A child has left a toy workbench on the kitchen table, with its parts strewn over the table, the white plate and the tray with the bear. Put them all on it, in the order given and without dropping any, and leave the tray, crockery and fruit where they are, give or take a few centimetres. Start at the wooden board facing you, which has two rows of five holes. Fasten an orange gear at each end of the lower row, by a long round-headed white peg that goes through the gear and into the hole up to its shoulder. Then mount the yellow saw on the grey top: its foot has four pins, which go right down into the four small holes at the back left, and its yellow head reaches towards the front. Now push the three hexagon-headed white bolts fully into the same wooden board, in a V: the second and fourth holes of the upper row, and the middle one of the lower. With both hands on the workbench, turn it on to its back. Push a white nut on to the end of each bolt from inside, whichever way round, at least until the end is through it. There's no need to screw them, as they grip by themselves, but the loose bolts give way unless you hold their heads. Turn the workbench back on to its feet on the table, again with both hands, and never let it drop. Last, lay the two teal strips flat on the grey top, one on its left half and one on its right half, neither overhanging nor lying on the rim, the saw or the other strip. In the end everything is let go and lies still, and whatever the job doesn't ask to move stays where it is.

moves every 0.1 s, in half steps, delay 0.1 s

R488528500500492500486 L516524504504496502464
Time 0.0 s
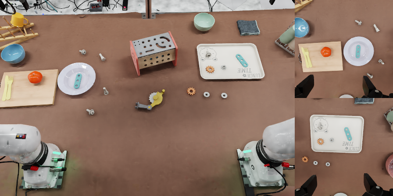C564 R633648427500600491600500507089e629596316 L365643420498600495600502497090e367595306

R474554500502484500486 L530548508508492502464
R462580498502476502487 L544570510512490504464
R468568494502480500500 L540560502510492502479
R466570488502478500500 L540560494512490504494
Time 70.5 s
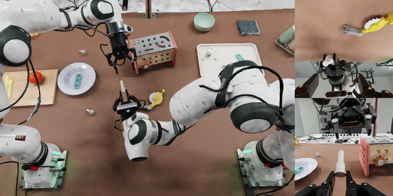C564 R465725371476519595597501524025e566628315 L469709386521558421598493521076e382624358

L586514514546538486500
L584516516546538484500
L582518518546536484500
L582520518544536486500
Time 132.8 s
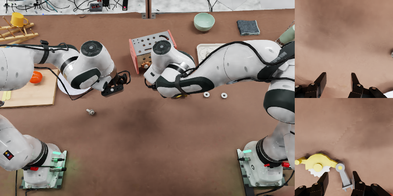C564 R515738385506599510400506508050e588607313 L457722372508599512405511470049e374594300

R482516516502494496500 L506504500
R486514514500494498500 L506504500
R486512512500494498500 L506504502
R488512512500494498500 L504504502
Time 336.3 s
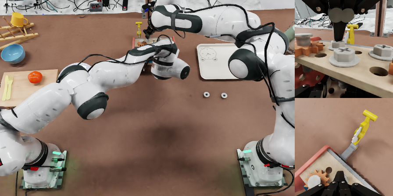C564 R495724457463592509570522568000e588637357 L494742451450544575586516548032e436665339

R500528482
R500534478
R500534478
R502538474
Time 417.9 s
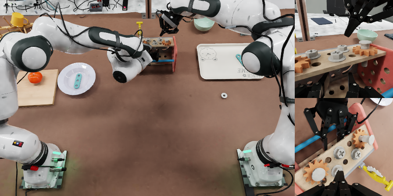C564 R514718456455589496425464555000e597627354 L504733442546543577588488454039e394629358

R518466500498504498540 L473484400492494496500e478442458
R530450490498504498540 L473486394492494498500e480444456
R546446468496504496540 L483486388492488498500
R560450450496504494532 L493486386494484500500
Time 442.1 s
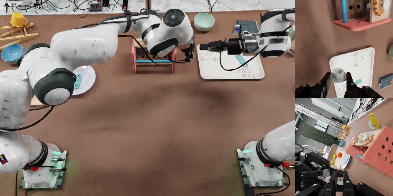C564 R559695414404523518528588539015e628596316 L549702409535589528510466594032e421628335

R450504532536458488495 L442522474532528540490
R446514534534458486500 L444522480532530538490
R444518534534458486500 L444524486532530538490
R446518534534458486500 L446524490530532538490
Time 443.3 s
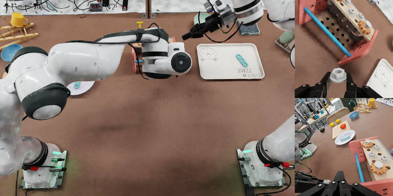C564 R538693427414547482504540591000e617604335 L526716403503582557571459556032e421620322

R452534536534458486500 L458514522532532538490
R452536536534458486500 L460514526530534538490
R452538538534458484500 L460512530530534538490
R452540538534460484500 L462512534530534538490
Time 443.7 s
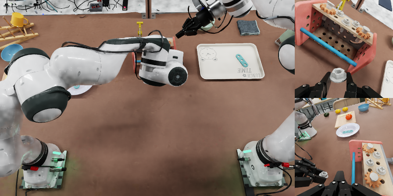C564 R531695431422558476487523597000e612608340 L518720406497574567586468540032e421620320

R452544540534460484500 L464512538532534536490
R452544540534460484500 L466514538530534536490
R452548540534458484500 L470516542530534536490
R452548540536458484500 L474518546530536536490
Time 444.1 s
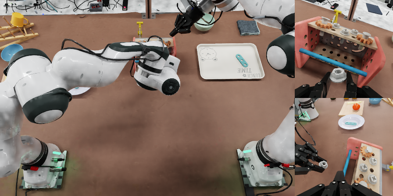C564 R525697436432569474470506595000e607613345 L510724412494564577595481523032e422620320

R452550540536460484500 L480520552528536534490
R452552540534460484500 L484526554526534532490
R454554538534460482500 L498530560520526524490
R454554538534460482500 L512534562514518516490
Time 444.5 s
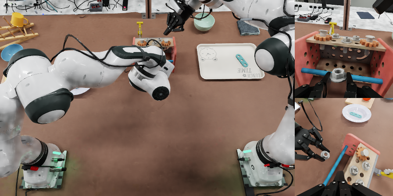C564 R518701441443579477452491587000e602619348 L503727419495553585600496508032e422620320

R454556540534460482500 L524524546510514508490
R454558540534460482500 L536512532508512504490
R468550530522470488500 L542502522506512500490
R472550528520472488500 L544496518506510500490
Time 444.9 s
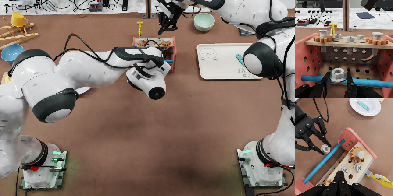C564 R510705445454587483436480574000e596624351 L499731424495551586600501506032e424623321

R478548526518474488500 L542496516506510500490
R480548526518474488500 L540496516506510500490
R484542518514480490500 L534500514506508500490
R490546510508486492500 L524504512504506500490
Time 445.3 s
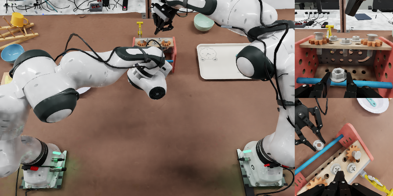C564 R506708449459591488427475563000e592629353 L502730425497550587600501503032e424623321

R496546506504490494500 L514504508
R500548502502492494500 L506502504
R502548500502492494500
R502550498502492494500 L498496498
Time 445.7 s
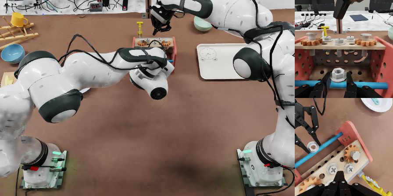C564 R505710450461592490424474560000e591630353 L505731426499549587600502500032e426626322

R500550496502492494500 L496496498
R502546496500494494500 L496496496
R506540494500494496500 L496496496
R508536494498496496500 L496496496
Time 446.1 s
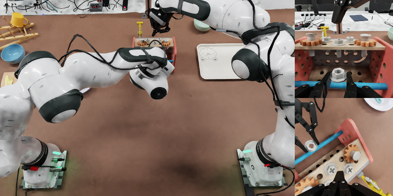C564 R504713450462592492423473557000e590631353 L505731427499548587600501500032e426626322

R510532494498496496500 L496496496
R510532492496496496500 L496496496
R510532492496496496500 L496496496
R510530492496496496500 L496498496
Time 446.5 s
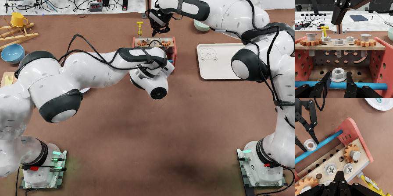C564 R503714450462592492422473557000e589632353 L505731427499548587600501500032e426626322

R508522494 L494498496
R506510496 L494500496
R504500496 L494500496
R502494498 L494502496
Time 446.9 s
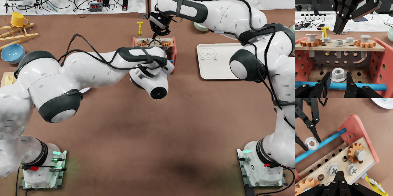C564 R504718450464593491421475556000e589633354 L505730427499548588600501501032e426625322

R502492498 L496502496
R502492498 L496502498
R502492500 L498500498
R502492500
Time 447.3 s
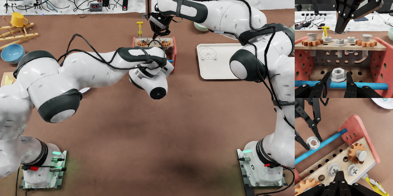C564 R504718450464593490421475556000e589633354 L505730426499549587600501501032e426625322

R502494500
R500496500
hold
hold
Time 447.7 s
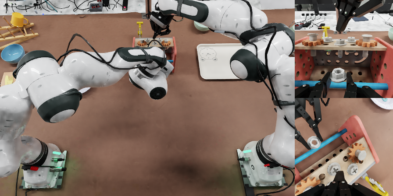C564 R505717450464593490421475556000e589633354 L505730426499549587600501501032e426625322

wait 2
R496510494 L500514516
R492520488 L498528532502502498490
R490528486 L498538548
R490534484 L498548560504502498490
R494536488 L504550562
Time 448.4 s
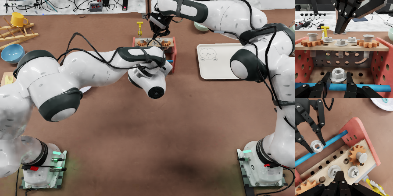C564 R504718448464593489420476556000e589633354 L503732429500548588600500500032e426626323

R496536492 L514544562
R498530496 L522532550
R500530494 L524524546
R500530492 L524518542
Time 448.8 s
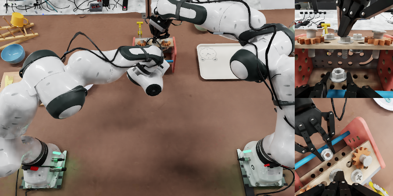C564 R504721447464593488420476556000e589633354 L501737434500548588600500500032e427629326

R502536488 L522514540
R504536486 L522512534
R506540482 L520514532
R506546480 L520514532
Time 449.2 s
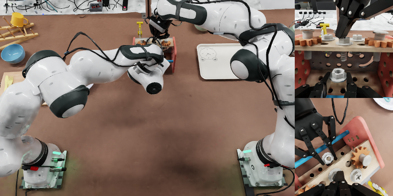C564 R503721447463593490421475555000e589632353 L502738437500548588600500500032e428631328

R508550476 L518516534
R508556474 L518516536
R510556474 L518516534
R510556474 L518514528
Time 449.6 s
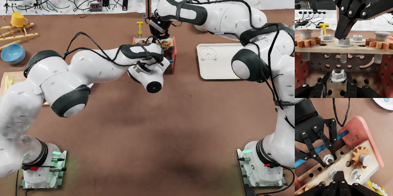C564 R503721447463592491421474555000e589631353 L502738439500548588600499500032e428632329

R510556474 L520512524
R510556474 L520510522
R510556474 L520510520
R510556474 L518510520
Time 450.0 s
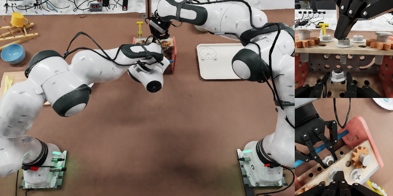C564 R503721447463592492421473555000e589631353 L502739440500548588600499500032e428633329

R510556474 L516510518
R510556474 L512508514
R510556474 L508502508
R510556474 L504498504
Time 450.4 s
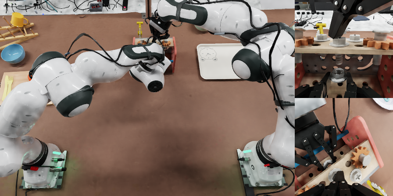C564 R503721447463592492421473555000e589631353 L504741442501547588600500499032e430636330

R510556474 L500494500
R510556474 L498494498
R510556474 L496496496
R510556474 L494498494
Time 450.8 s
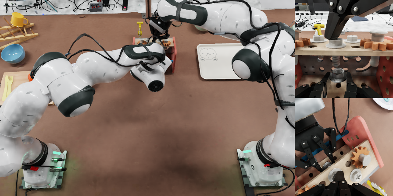C564 R503721447463592492421473555000e589631353 L505740443501546589600500499032e430637331

R510556474 L494498494
R510556474 L494498494
R510556474 L494498494
R510556474 L494498494
R510556474 L494498494
R510556474 L494500494
R510556474 L494500494
R510556474 L494500494
R510556474 L494502494
R510556474 L496502496
R510556474 L498502496
R510556474
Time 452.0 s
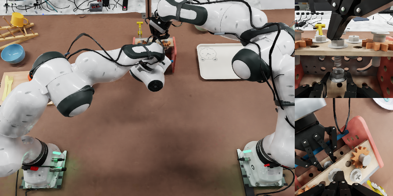C564 R503721447463592492421473555000e589631353 L504740443501547588600500499032e430636330

R510556474
R510556474
R510556474
R510556474
R510556474
R510556474
R510556474
R510556474 L500496504
R510556474 L500492506
R510556474 L500488508
R510556474 L500484510
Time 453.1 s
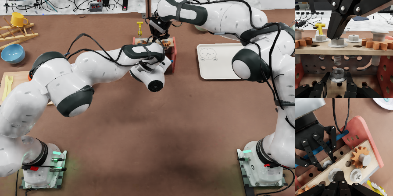C564 R503721447463592492421473555000e589631353 L504740442501547588600500499032e430636330

R510556474 L498482510
R510556474 L498482512502498502490
R510556474 L496482514
R510556474 L496482514504498502490
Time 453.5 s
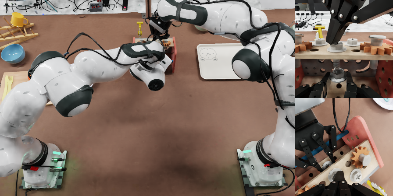C564 R503721447463592492421473555000e589631353 L505738443501547588600500499032e429635330

R510556474 L496486514
R510556474 L496490512
R510556474 L496494510
R510556474 L496496510
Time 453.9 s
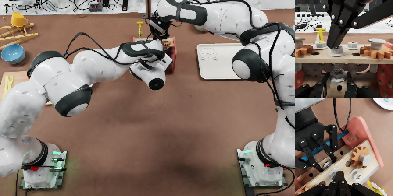C564 R503721447463592492421473555000e589631353 L504736443500546589600501500032e429635330

R510556474 L496496510
R510556474 L496496510
R510556474 L498490512506500500490
R510556474 L498486514510500500490
R510556474 L498480516514500500490
R510556474 L500474518518500500490
R510556474 L502474516518502498490
R510556474 L504474516516502498490
R510556474 L504474516514502498490
